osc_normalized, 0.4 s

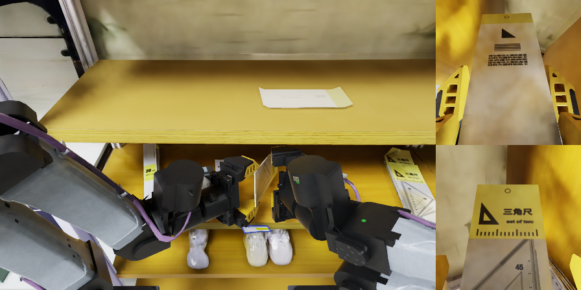R 230 -120 104, 90 19 -39, -39 -6 -92, 92. L 188 -63 122, 55 -82 -19, 39 5 92, 73. Camera -155 6 526, 76 1 -65, 0 -100 -1

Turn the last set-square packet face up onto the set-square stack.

[0.016, 0.033, -0.005, 0.010, 0.029, -0.005, -1.00, 0.000, -0.001, 0.002, -0.007, 0.001, -0.005, -0.43]
